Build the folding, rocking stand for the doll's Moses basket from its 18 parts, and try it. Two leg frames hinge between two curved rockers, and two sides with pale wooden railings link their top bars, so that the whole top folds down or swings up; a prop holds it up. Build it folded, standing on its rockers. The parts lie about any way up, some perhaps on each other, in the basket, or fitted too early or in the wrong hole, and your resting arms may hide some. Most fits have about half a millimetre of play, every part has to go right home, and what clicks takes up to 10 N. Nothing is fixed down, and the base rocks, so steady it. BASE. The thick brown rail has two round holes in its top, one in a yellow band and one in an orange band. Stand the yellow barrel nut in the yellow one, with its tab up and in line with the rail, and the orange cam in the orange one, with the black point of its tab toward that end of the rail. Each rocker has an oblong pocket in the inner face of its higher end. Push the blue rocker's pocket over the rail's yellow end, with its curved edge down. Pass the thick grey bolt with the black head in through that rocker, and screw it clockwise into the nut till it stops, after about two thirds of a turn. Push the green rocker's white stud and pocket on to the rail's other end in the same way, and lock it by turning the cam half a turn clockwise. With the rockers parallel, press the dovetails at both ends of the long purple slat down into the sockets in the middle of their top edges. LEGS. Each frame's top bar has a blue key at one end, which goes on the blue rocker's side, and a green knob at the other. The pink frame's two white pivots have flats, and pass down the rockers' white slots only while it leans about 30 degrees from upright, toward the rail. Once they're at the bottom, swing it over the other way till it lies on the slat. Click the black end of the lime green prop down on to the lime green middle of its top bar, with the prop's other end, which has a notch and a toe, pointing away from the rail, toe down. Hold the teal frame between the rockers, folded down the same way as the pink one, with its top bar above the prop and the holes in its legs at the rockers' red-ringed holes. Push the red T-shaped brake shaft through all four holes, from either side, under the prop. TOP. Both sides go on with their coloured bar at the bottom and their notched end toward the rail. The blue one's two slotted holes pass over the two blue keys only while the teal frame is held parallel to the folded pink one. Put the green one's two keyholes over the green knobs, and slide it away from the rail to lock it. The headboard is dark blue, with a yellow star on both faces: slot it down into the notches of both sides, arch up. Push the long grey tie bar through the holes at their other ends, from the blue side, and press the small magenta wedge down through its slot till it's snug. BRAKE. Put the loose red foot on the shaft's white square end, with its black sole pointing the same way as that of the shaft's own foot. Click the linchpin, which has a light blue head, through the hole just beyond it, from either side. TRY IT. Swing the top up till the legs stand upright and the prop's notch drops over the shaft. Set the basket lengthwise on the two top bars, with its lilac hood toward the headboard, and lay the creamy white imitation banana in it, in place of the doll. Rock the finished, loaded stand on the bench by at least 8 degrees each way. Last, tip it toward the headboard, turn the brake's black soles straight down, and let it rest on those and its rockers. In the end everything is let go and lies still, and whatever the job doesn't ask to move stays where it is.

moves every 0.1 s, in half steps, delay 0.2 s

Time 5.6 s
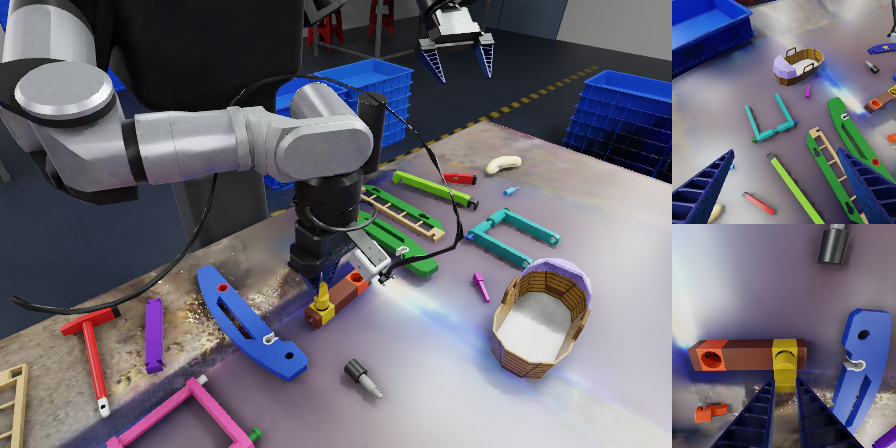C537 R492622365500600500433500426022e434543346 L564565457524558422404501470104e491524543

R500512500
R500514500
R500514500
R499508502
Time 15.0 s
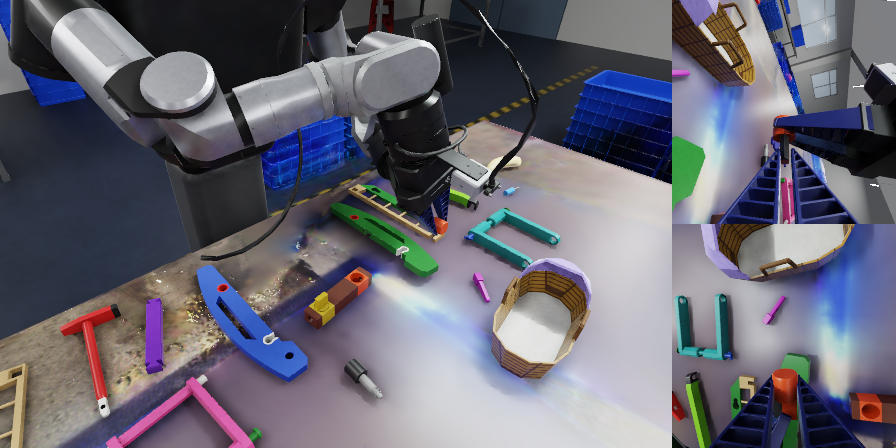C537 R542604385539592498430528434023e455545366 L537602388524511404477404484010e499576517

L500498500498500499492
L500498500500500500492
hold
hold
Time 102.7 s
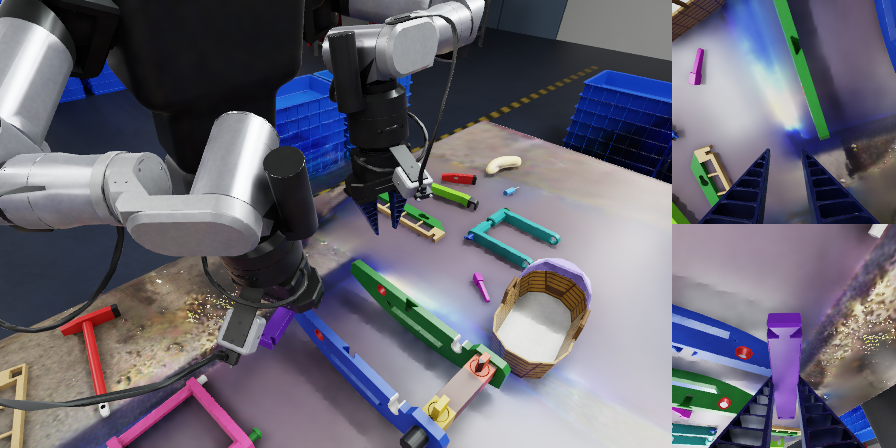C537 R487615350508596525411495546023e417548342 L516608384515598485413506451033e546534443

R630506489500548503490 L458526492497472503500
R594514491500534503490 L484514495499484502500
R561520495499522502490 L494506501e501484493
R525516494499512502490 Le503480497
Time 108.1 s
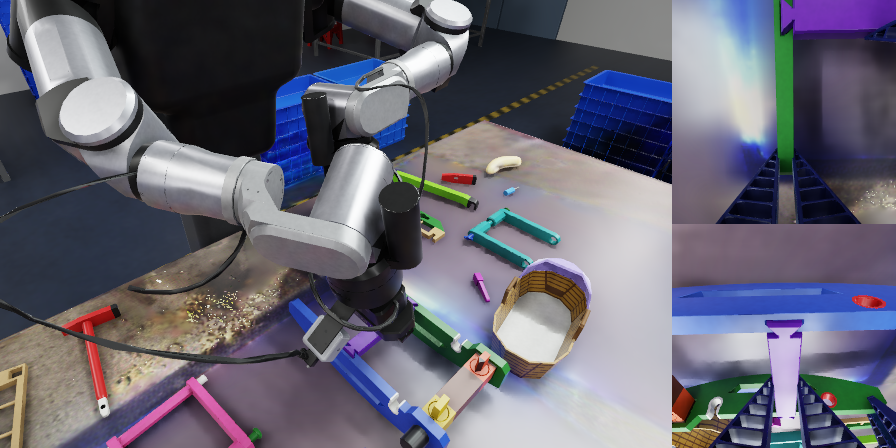C537 R515624349516596522433494574024e441548353 L510624380514598483426500433014e542543439

R500506500
hold
hold
hold
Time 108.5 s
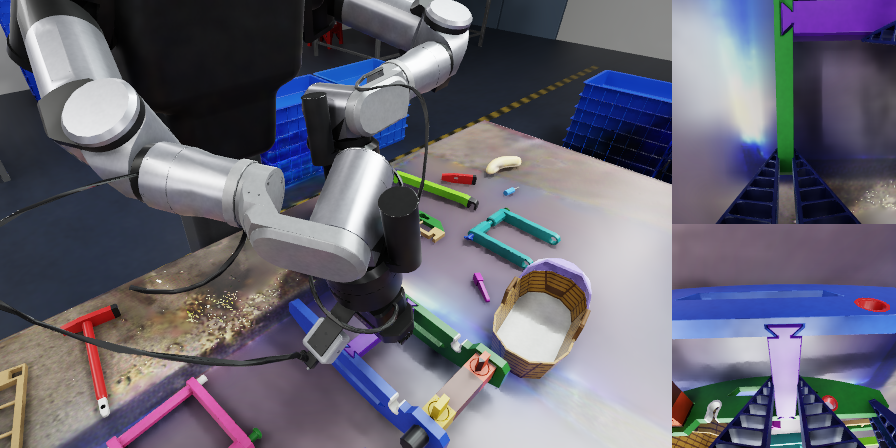C537 R515625349516596522433494574024e441548353 L510624380514598483426500433014e542543439

R500502500498500499516 L498500499500500500520
R500502500498500499516 L498500499500500500520
R500502500500500500514 L498500499500500500516
hold
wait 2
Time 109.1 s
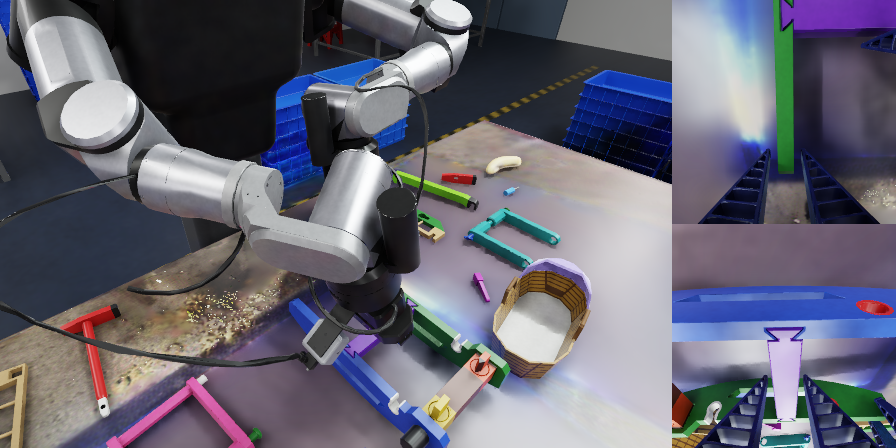C537 R515625349516596522433495574038e441548353 L509624381514598484426500433032e542543439

hold
R497480495 L499476502
R493458492 L495454506
R496450486 L493446505
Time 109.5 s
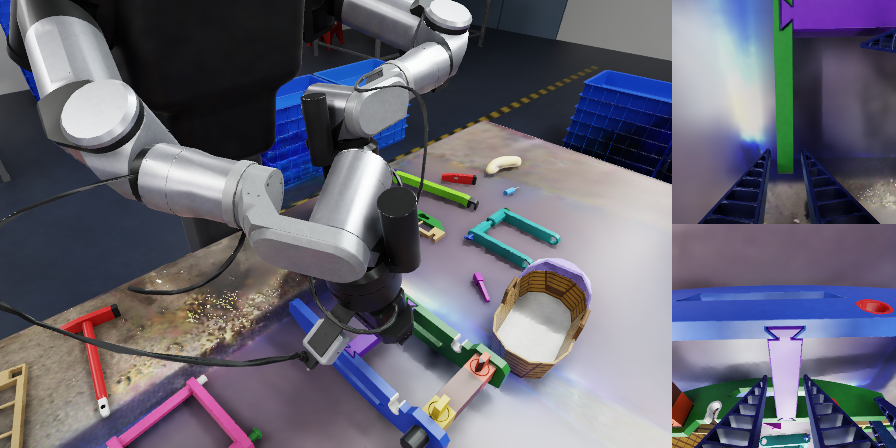C537 R514624349515596522433494574038e440548352 L509623381514598485426500433032e542542438

R498456490 L496454505
R471478469497498500496 L499474502
R446496449495496503500 L500490500
R415510427489496507500
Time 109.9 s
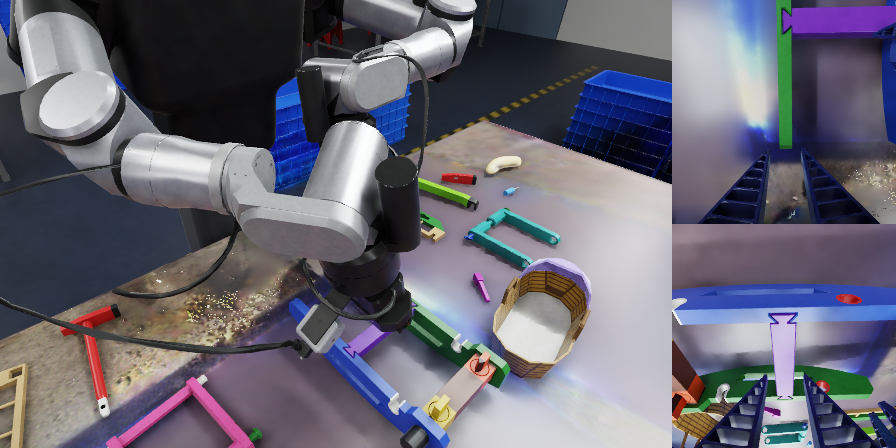C537 R513617346516596522432494573038e438545349 L508616382514598484426500433032e543539438

R404510418489496507500
R395514411488496508500
R396512412488496508500
R398512410487494507500
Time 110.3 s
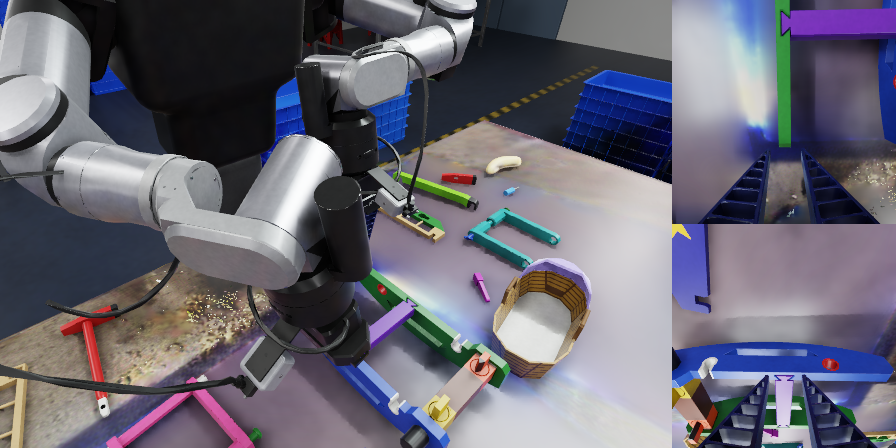C537 R493618329510598515430497571035e425545343 L508615382514598484426500433032e543539438

R398512410485494509500e446504487
R396512412487496510500e452502490
R400510414489496507500
R418508426491498505500
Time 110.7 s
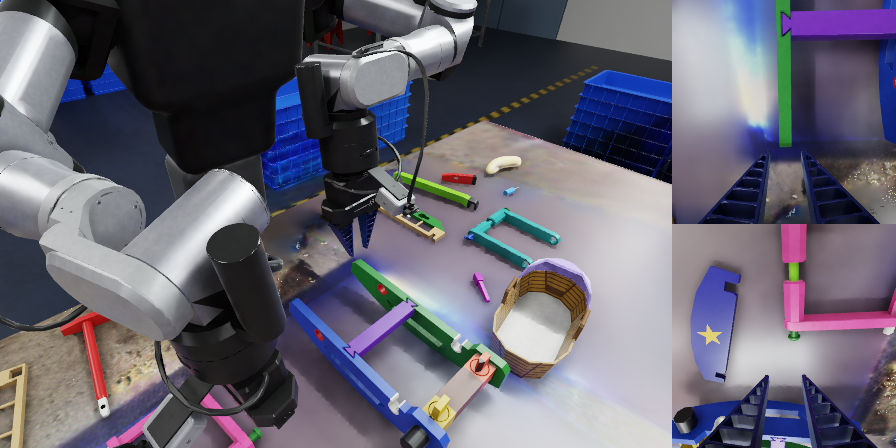C537 R472620311504600505426499568035e414544339 L508615382514598484426500433032e543538438

R439508446493500505500 Le501488498
R470504473 Le501488498
R486502489
hold
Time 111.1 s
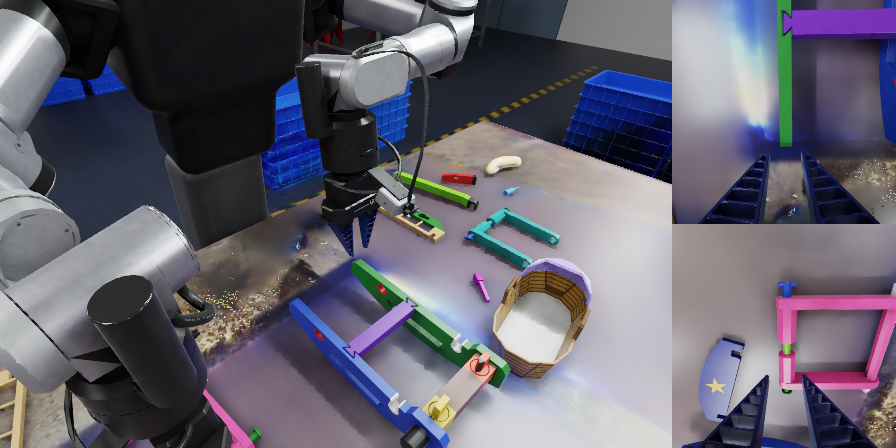C537 R459621300500600500425500567035e409543338 L508615382514598484426500433032e544537438

hold
R498534499
R498568499497500500500
R495570503
R496550502
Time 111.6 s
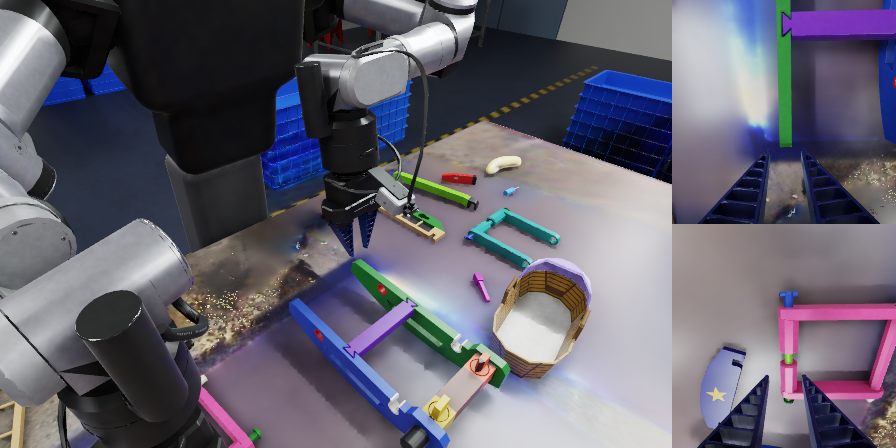C537 R460626299501600500425501567035e409544338 L508615382514598484426500433032e544537438

R498528499
R497516500
R498506499499502502465
R497504500499500502465
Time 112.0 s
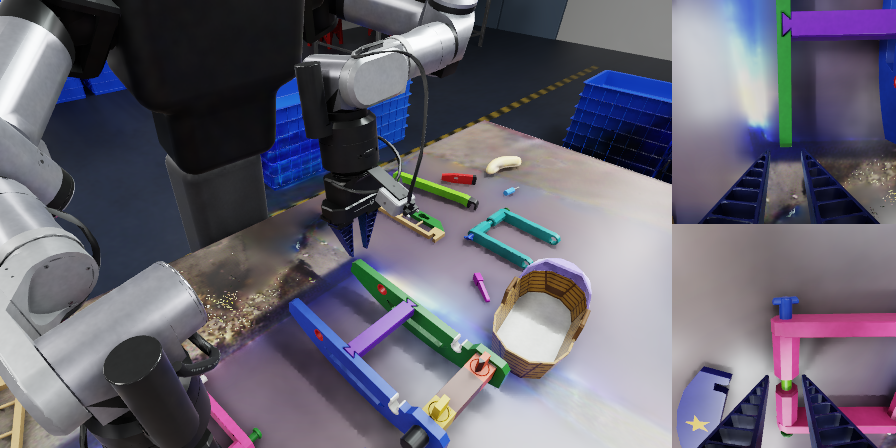C537 R459634299500600499426501567035e412548340 L508615382514598484426500433032e544537438

R499502502500500500479
R500502500502500501492
R500502500502500501491
R499502502500500500491
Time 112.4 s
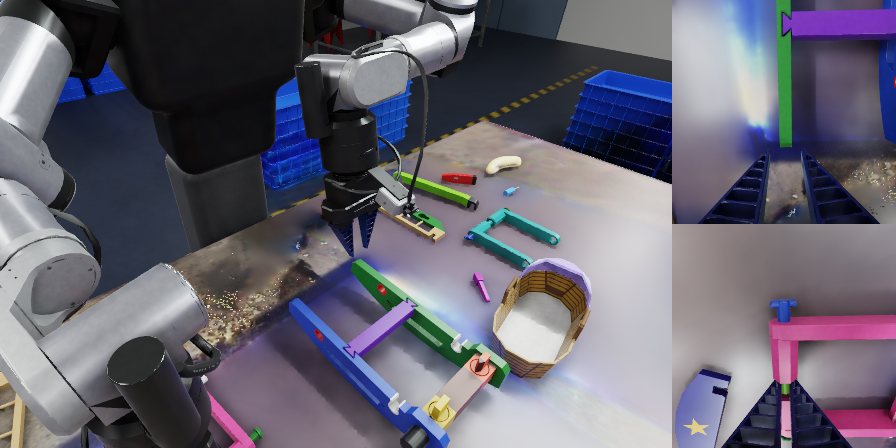C537 R459635299500600499426501567010e412548340 L508615382514598484426500433032e544537438

hold
hold
hold
hold
